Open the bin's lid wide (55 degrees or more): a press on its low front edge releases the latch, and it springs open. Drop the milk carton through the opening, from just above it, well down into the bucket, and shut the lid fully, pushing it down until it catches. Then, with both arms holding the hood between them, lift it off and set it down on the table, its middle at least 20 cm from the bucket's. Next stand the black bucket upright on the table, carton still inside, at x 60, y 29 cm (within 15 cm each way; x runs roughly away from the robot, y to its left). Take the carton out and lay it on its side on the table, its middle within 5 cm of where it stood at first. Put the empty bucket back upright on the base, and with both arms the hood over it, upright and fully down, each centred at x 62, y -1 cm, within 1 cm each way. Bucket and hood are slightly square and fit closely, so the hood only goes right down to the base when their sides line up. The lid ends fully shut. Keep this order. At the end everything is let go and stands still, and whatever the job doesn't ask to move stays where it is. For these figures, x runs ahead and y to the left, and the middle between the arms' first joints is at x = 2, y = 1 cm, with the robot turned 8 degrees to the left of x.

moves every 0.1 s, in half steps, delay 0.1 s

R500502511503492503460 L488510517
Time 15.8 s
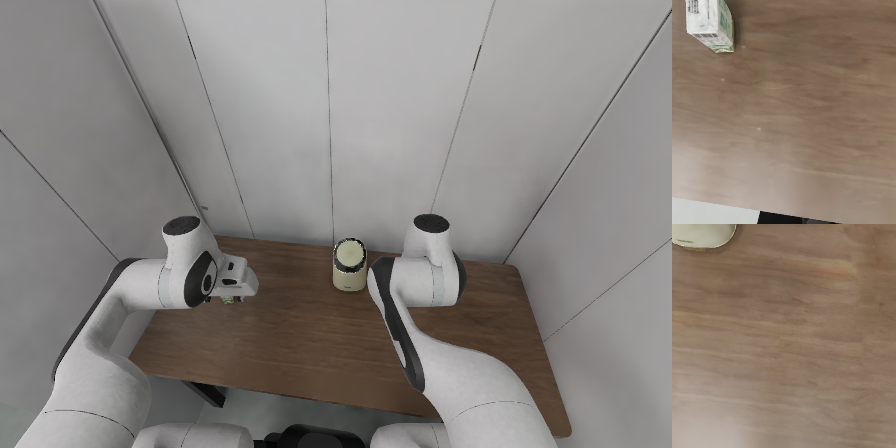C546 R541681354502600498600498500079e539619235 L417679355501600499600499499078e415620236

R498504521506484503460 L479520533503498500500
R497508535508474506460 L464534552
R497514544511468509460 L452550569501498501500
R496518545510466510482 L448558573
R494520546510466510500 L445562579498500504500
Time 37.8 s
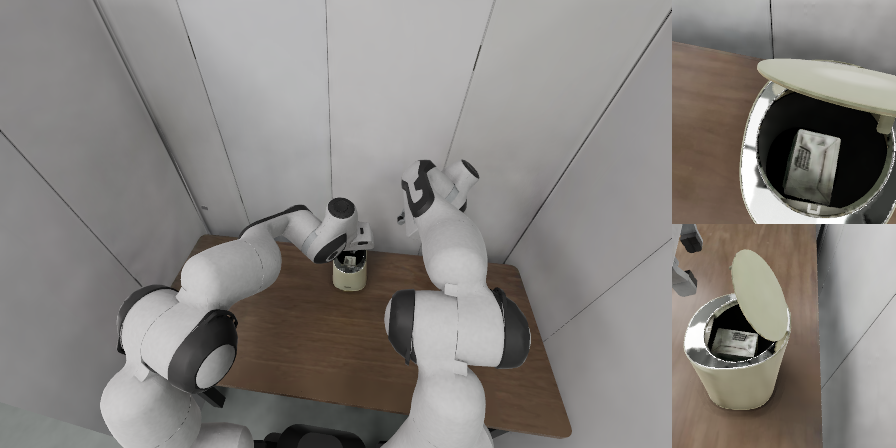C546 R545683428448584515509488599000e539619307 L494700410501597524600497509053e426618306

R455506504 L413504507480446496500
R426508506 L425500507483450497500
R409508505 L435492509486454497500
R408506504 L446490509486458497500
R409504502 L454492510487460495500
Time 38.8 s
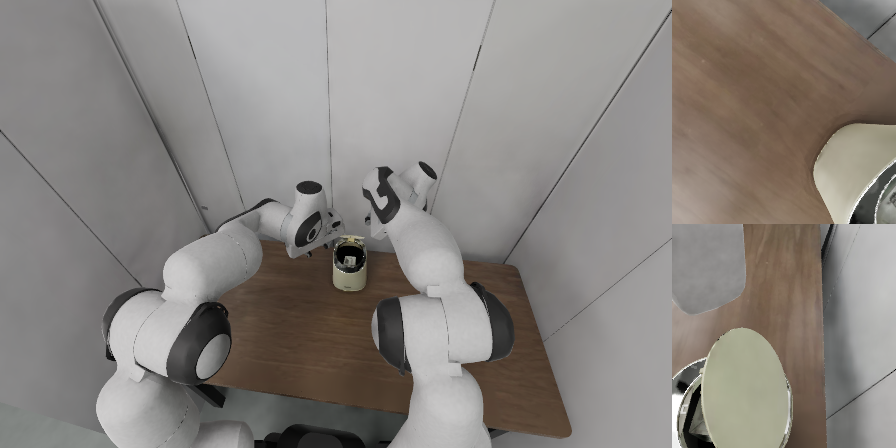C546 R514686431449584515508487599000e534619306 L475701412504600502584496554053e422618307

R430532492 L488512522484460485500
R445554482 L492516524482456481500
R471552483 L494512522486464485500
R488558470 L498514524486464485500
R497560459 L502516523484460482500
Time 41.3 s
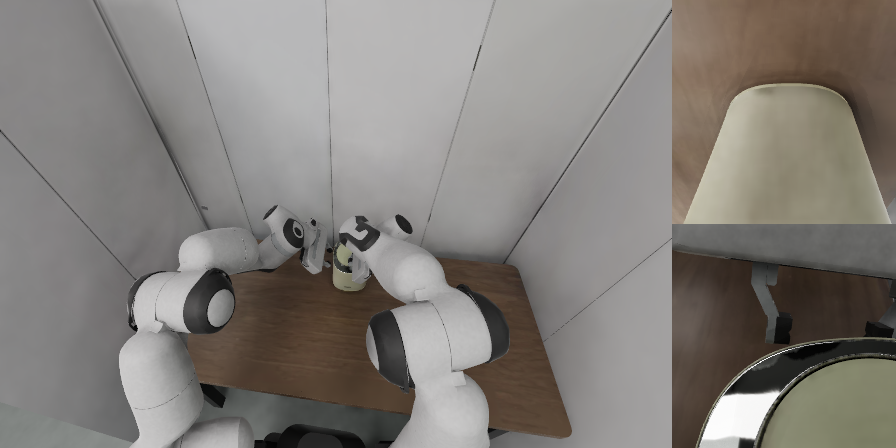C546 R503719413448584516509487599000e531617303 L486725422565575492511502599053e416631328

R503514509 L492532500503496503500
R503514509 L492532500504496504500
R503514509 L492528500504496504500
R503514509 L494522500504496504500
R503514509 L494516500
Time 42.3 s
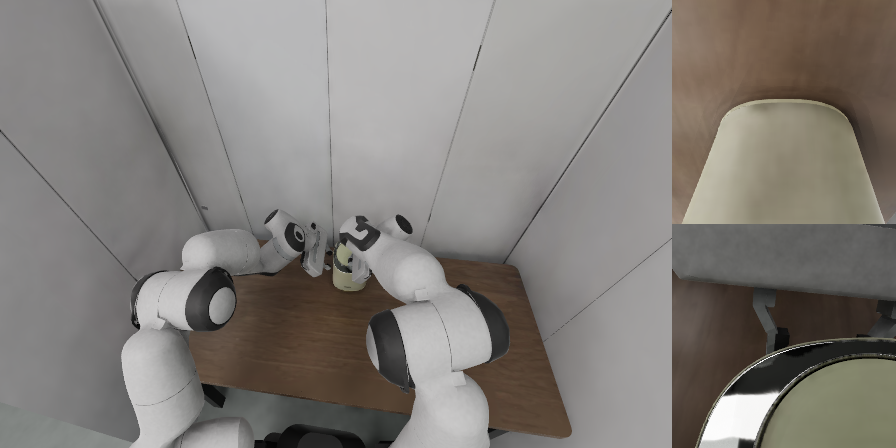C546 R503719413448584516509487599000e531617303 L486730422565576494509500600053e416633329

R503514509 L496502498
R503514509
R503514509
R503514509 L499496499
R503514509
R503514509
R503514509 L499496499
R503514509 L497498500
R503514509
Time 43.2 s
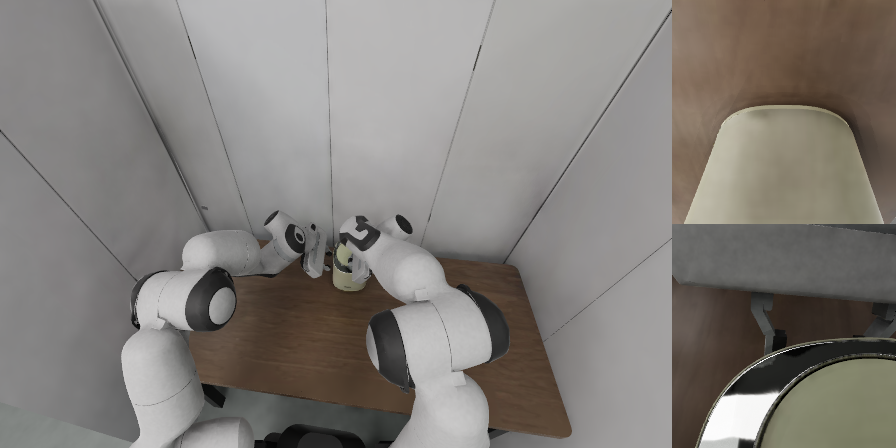C546 R503719413448584516509487599000e531617303 L486730422564576494509500600053e416632329

R503514509
R503514509
R503514509
R503514509
R504492510 L500500497499500499495
R504472513 L500500497499500499495
R523450519494500503500 L500500497499500499493
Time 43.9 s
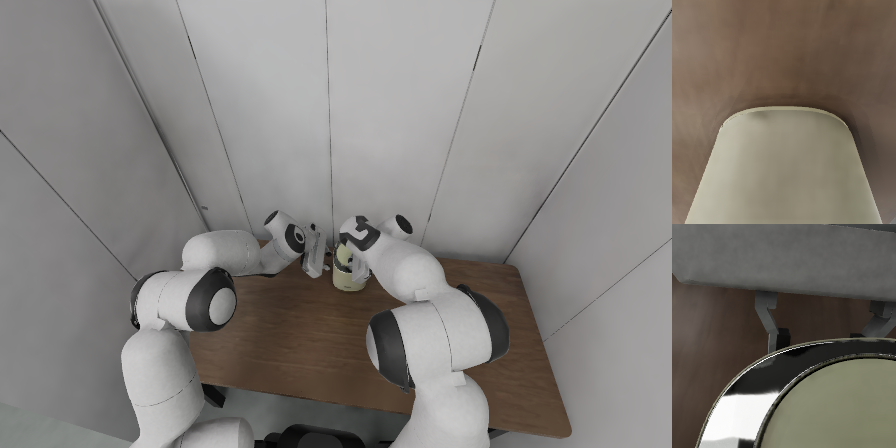C546 R503719413448584516509487599000e532617303 L485730422564577494509500600044e416632329

R543430523493500507500 L499498499500500500493
R546434520491500505500 L500498500500500500493
R567450517488500508500
R579468511485500511500 L500498500500500500494
R585480509484498512500 L500500500499500499493
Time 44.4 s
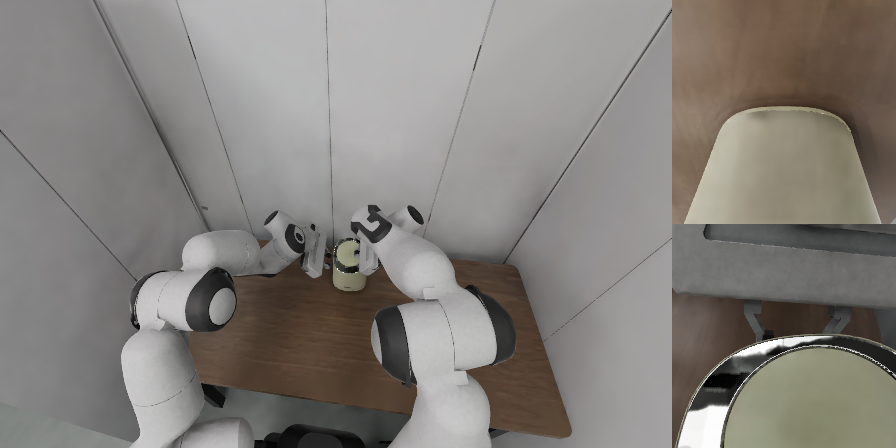C546 R511712416443581513510491599000e534618304 L485730422564577494509500600034e416632329

R586506513485498514500
R580528518485496514500 L500500500499500499507
R555528518490498512500
R528542518493498507500
R505544514
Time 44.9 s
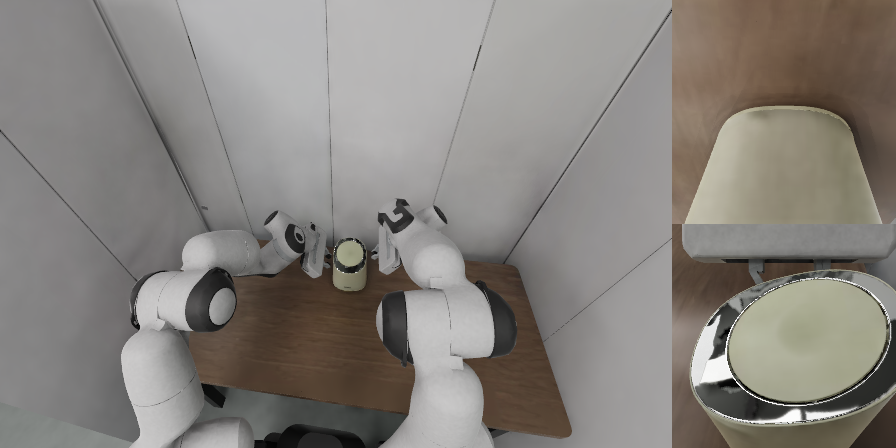C546 R526717418437577507510500599000e536621310 L485730422564577494509500600029e416632329

R493542510
R490534507
R493522507
R495512510
R498506510
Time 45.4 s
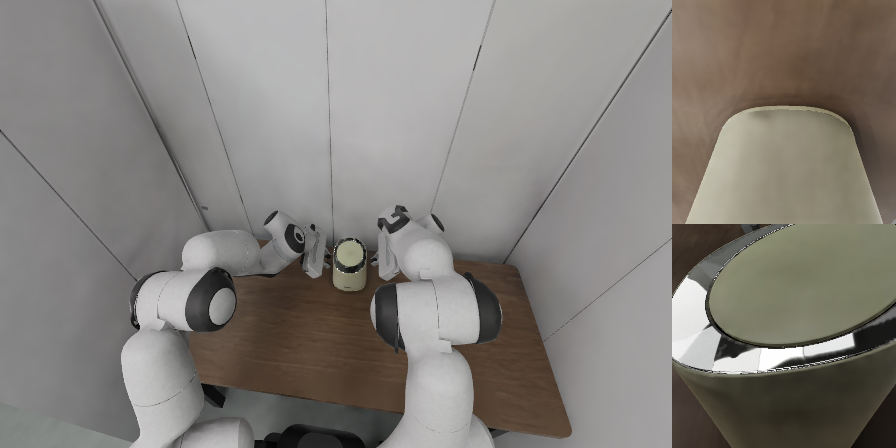C546 R525728418436577505509502600000e535624316 L485730422564576494509500600029e416632329

R498502510
R500502508
R500502508
R500502508
R500500508
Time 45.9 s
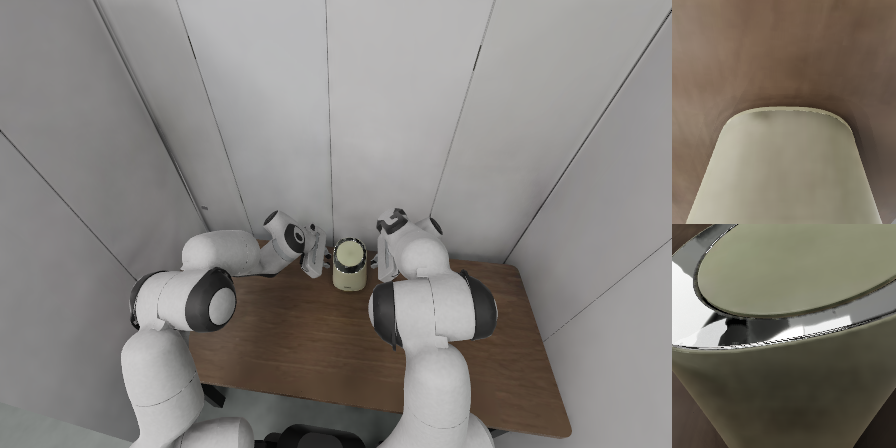C546 R525731418436577505509502600000e534625318 L485730422564576494509500600029e416632329

R500494508
R500490508
R500486508
R500482508
R500482508
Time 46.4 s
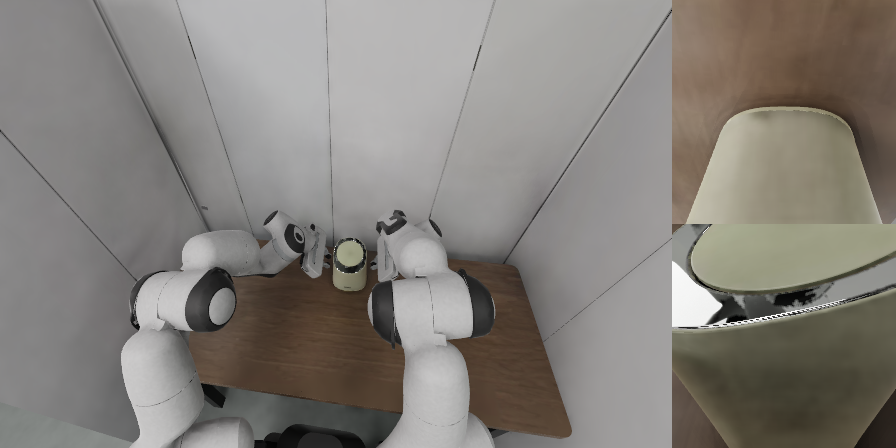C546 R525732418436577505509502600000e534626319 L485730422564576494509500600029e416632329

R500482508
R500484508
R498486504
R500490500
R499494496
R499496496
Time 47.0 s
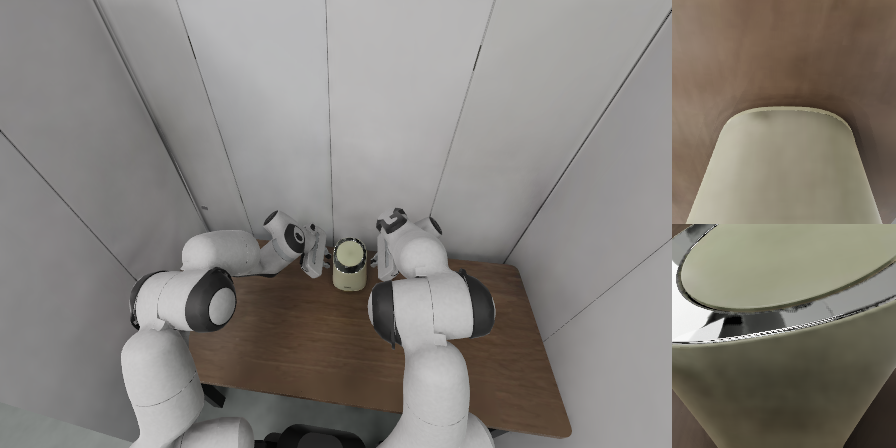C546 R525731419436577506509500600000e534626319 L485730422564576494509500600029e416632329

R499496496
R499496496
R499496496
R500496494
R500498494
R500500494
R499500493
R499502493
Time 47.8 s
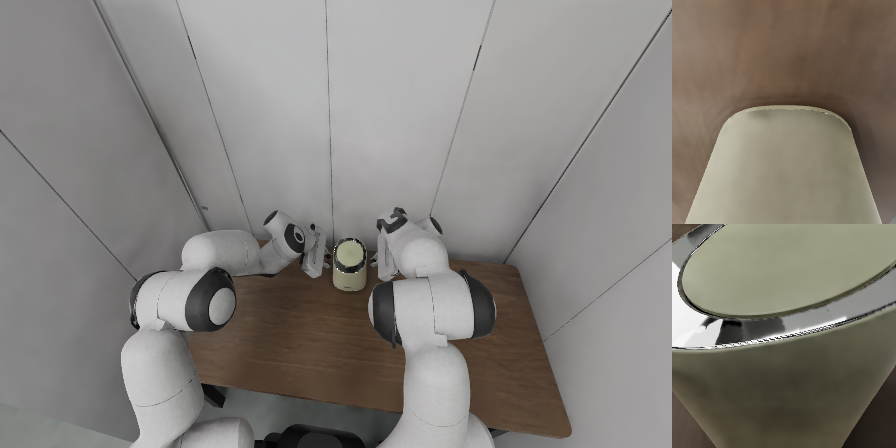C546 R525730419436577506509500600000e534626319 L485730422564576494509500600029e416632329

R499500496
hold
hold
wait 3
R496500498500498500530 L501500501
R490498498500498500530 L503498503
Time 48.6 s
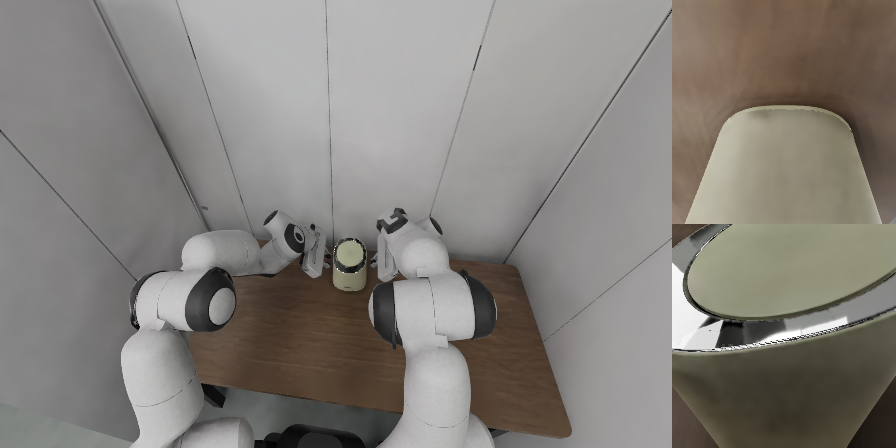C546 R525730419436576506510500600008e534625318 L485730422564576494509500600029e416632329

R490498498500498500523
R493500498
R486500499 L510500499
R479500501 L520500498
R472500502 L527500497
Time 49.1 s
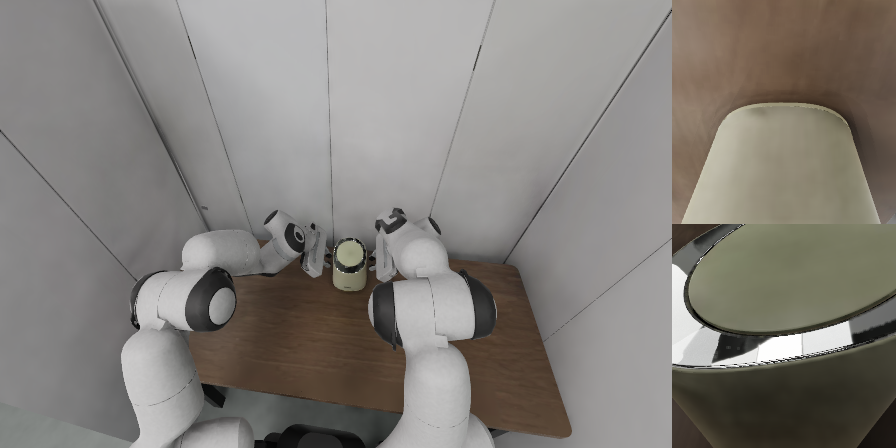C546 R523730419435576505509501600031e534625318 L486729422565576494509500600029e416632329

R467500503 L533502497
R477502505 L527502500
R481502504 L523502501
R480502502 L523502501
R480502502 L523502498
R480480499 L523482495
R480460496 L520460492
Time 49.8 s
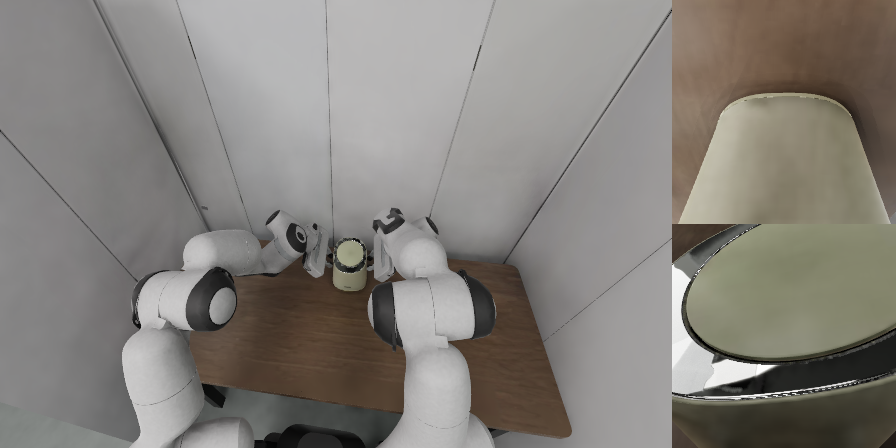C546 R521730419436576505509501600031e534625317 L488729422565576494510500600029e416632329

R478432494 L520434489
R476408489 L519410485
R476388486 L516384482
R474378483 L516368479
R474374483 L515360478
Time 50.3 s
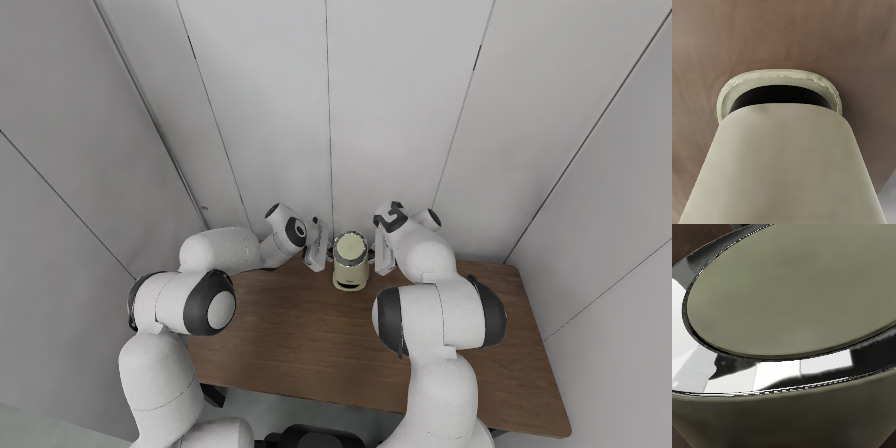C546 R522716419437577508511499599031e536621311 L488717423565576495509499600029e417629325

R472374485497496503500 L512360478
R471376489497494503500 L512362481
R471378492496494501500 L511366482
R486382488496492501500 L529372478
R505388485496492501500 L546376473
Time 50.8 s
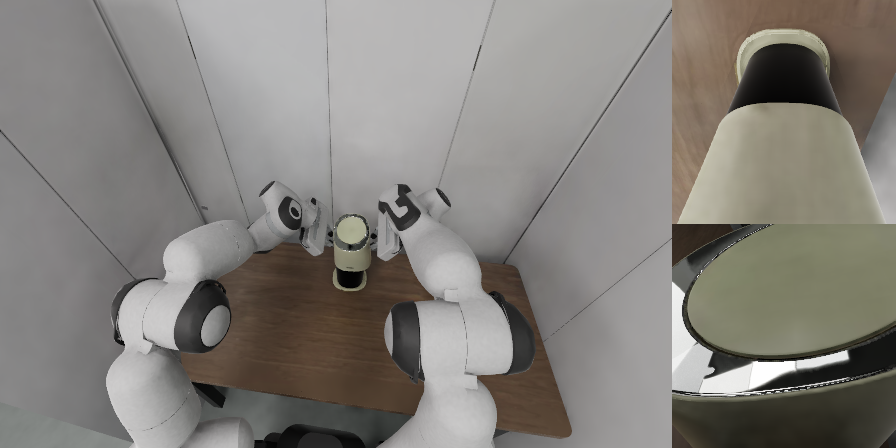C546 R522693418437577509512498599031e540616301 L489694422565576495509499600029e418623316

R532422476494492503500 L573410464
R553454469494492503500 L595444458
R568482464494494503500 L609472453
R546496473496494501500 L588488462
R545500475499492501500 L588496465
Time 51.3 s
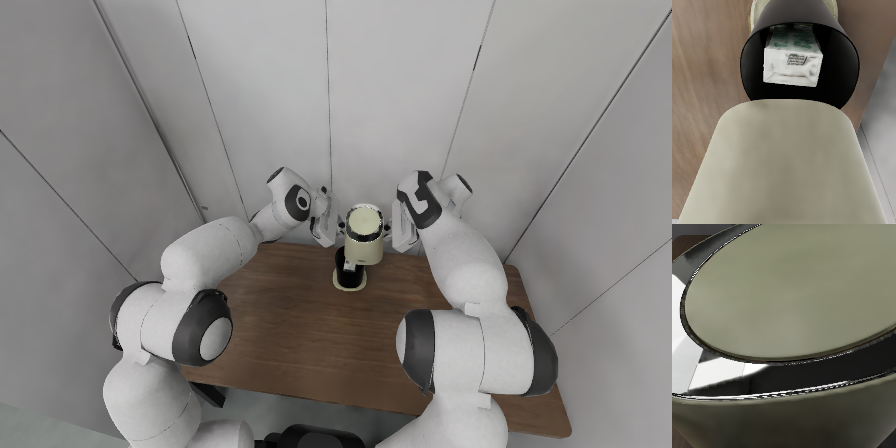C546 R535683414437577508513500599031e543614296 L501683417566575494510500600029e421621313

R545502472499492501500 L588498465
R556500467500492503500 L599500463
R542498472500492503500 L585502468
R548496469501492504500 L589504466
R551494469500492503500 L593504468
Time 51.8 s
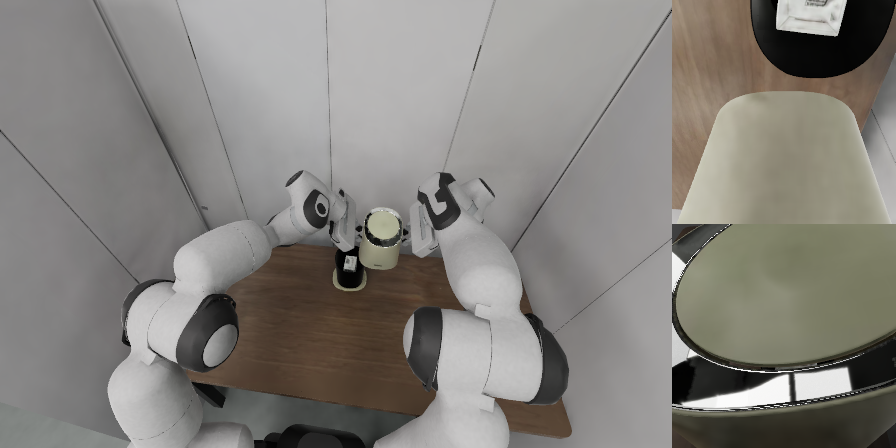C546 R548684409437577508513500599031e545614295 L514682413566575494509500600029e425621312

R561494468500492503500 L603504464
R545494475500492503500 L589504472
R549494473501492504500 L592504472
R550494475500492503500 L594504472
R562496473500492503500 L603504470
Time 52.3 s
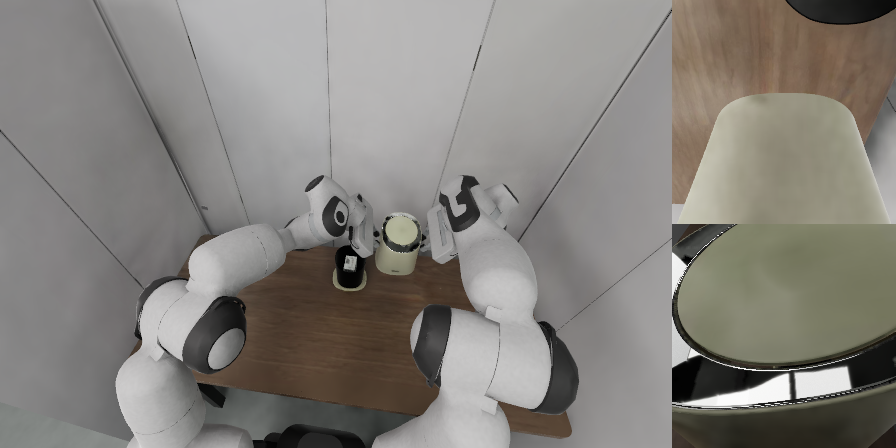C546 R562685404437577508513500599031e548614294 L528683407565576493509501600029e429623314

R546494479500492503500 L589502475
R546510482500492503500 L589516478
R543528485500490503500 L587532479
R549546485499490501500 L591544478
R533542488497490503500 L577536483
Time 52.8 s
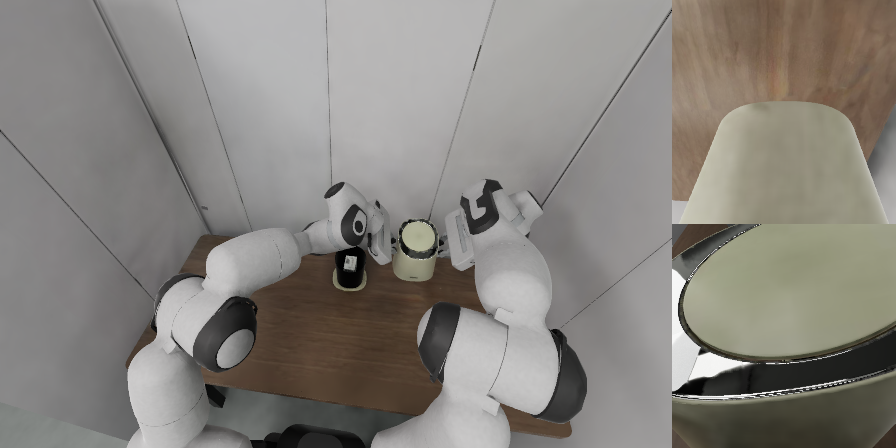C546 R575687399437577510513498599031e550614294 L541688403564576493510501600029e433625317

R519562494496490504500 L563548488
R506576497496490504500 L548560493
R497592500497490503500 L540574496
R491578503498492504500 L534558496
R484584504500494506500 L528566495507500502500
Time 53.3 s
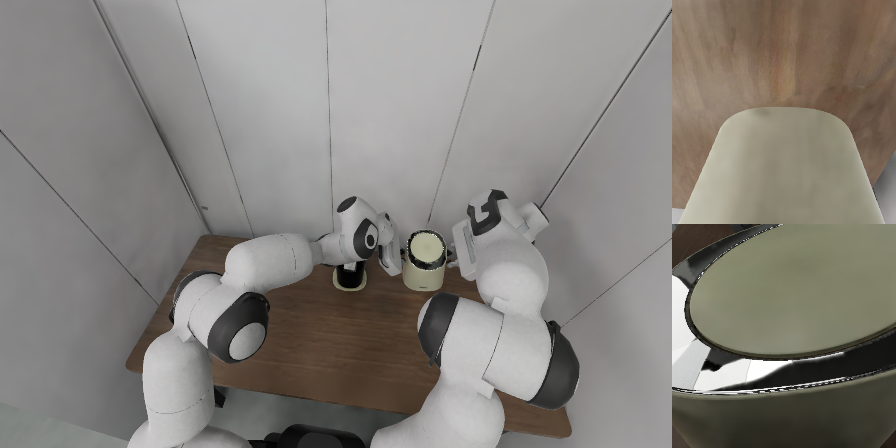C546 R581699397439579507512500599031e551616299 L548701401565576492508504600029e437630322

R477588505501494507500 L521568497508502500500
R474596505503494509500 L517578498510502502500
R472580505503494509500 L514560498508502500500
R473582506501494510500 L514564498508502500500
R473578506501494510500 L516560499508502500500
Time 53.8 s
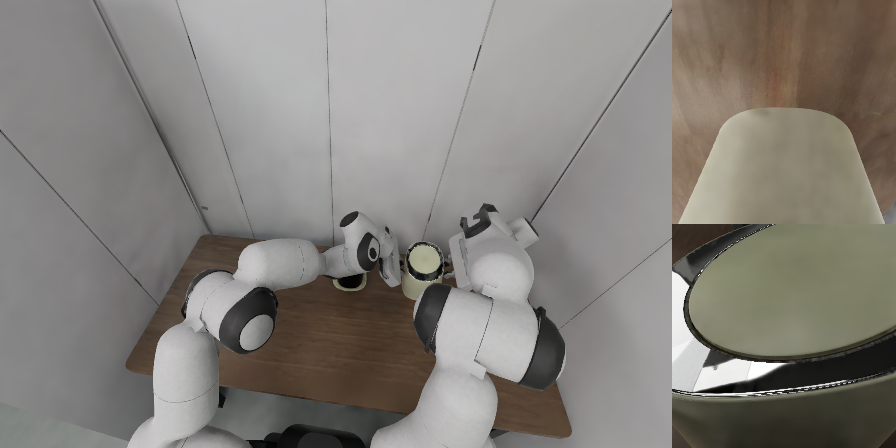C546 R582713397439579507512501599031e551619306 L548715401564576491509504600029e439635326

R473576506503494509500 L517556498510500499500
R474572505503494509500 L517550498510500499500
R474560505503494509500 L517536498509500497500
R474550505503494509500 L516526496507502499500
R474540505503494509500 L517516498507502499500
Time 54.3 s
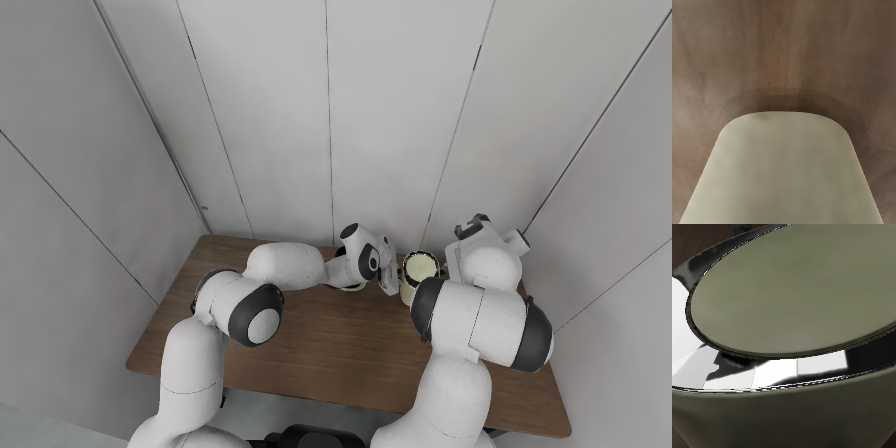C546 R582724397439579506511501599031e551622311 L548727401564577492509504600029e441639330

R474536505503494509500 L517508498509502497500
R474532505503496509500 L517504498509502497500
R474532505503496509500 L517504498509500497500
R474532505504496507500 L517504498509500497500
R476532503504496507500 L517504498509500497500
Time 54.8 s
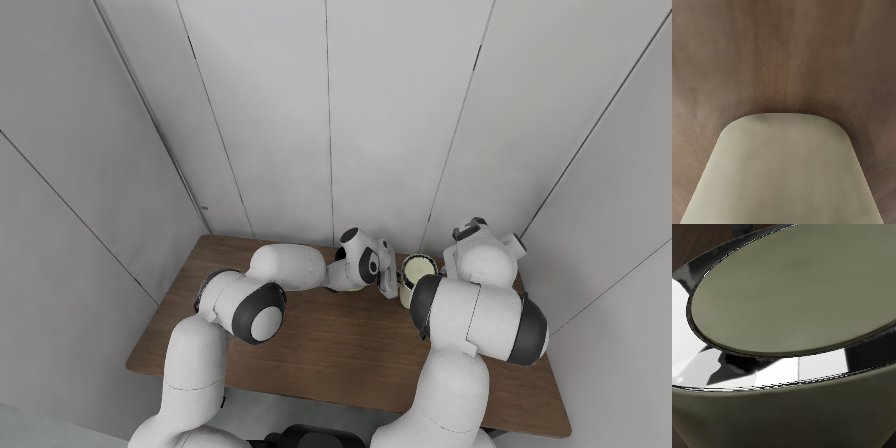C546 R582728397439579506511501599031e551623313 L548731401563577492509503600029e441641332

R474530505503494509500 L516506496506502497500
R473526503503494509500 L516506496506502497500
R472522505503494509500 L514506498
R472520505503494509500 L514506498
R472518505503494509500 L514504498
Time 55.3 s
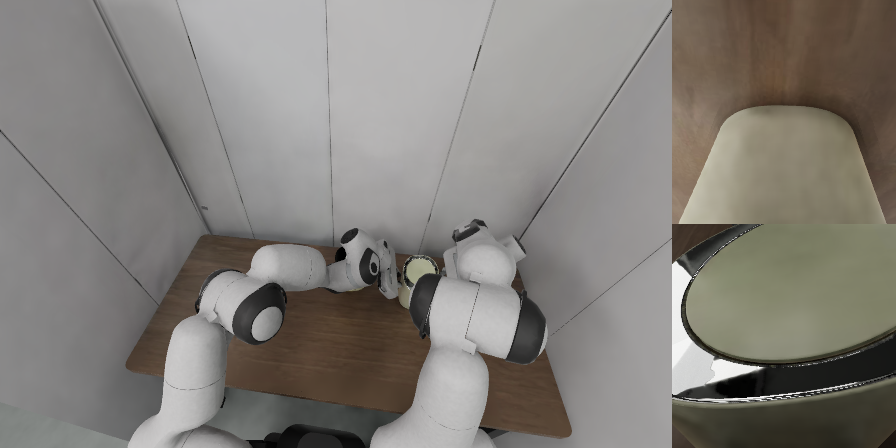C546 R582730397439579506512501599031e552623314 L548731401564577493509502600029e441641332

R472516505503494509500 L514504498
R472516505503494509500 L514504498
R472516505503494509500 L514504498
R472516505503494509500 L514504498
R472516505503494509500 L514504498
R472516505503494509500 L514504498
R472516505503494509500 L514504498
R472516505503494509500 L514504498
R472516505503494509500 L514504498
R487512504503494509500 L492496500
R504508502503494509500 L469490502
R514480501503494509500 L456448503
R524452499503494509500 L448406502
R527420502503496506500 L429376514505502509500
R528396504 L411364522506504521500
